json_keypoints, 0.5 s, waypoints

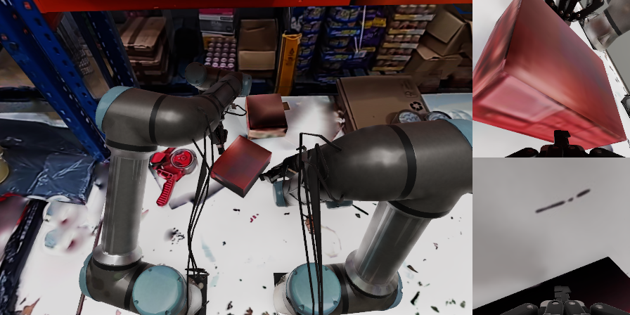R 395 -99 41, 13 69 -71, -73 55 40, 0. L 508 51 43, -82 -18 -54, -56 42 71, 0. Camera -103 -7 950, 54 0 -84, -2 -100 -1
{"right": {"points": [379.0, -182.2, 125.5, 402.4, -104.5, 36.5, 387.8, -93.5, 44.5]}, "left": {"points": [606.3, 72.9, 108.3, 502.2, 55.0, 50.6, 513.4, 46.7, 36.3]}}

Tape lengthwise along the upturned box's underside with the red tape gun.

{"right": {"points": [373.0, -202.4, 153.7, 405.7, -131.8, 57.3, 359.0, -101.6, 83.0]}, "left": {"points": [618.4, 87.9, 136.3, 503.5, 78.7, 91.0, 539.3, 54.0, 47.2]}}
